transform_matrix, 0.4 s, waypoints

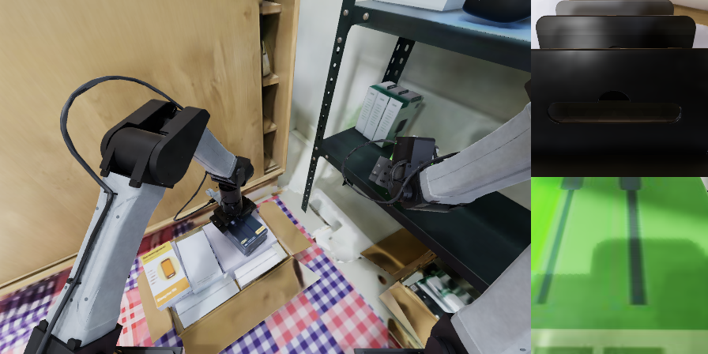R 407 -366 437, 67 -51 -54, -60 -80 0, 93. L 375 105 247, -2 1 -100, 70 -71 -3, 89. Camera -6 2 863, 69 1 -72, 1 -100 0
right matrix: 0.429 -0.602 0.673 0.407 -0.322 -0.799 -0.509 -0.366 0.844 0.002 -0.536 0.437; gripper: 0.093
left matrix: 0.711 0.703 -0.025 0.375 0.703 -0.711 0.011 0.105 -0.010 -0.025 -1.000 0.247; gripper: 0.089

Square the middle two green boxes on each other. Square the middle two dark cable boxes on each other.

right matrix: 0.410 -0.618 0.671 0.408 -0.316 -0.786 -0.530 -0.367 0.855 0.005 -0.518 0.443; gripper: 0.073
left matrix: 0.699 0.715 -0.017 0.378 0.715 -0.699 -0.002 0.101 -0.013 -0.010 -1.000 0.247; gripper: 0.072
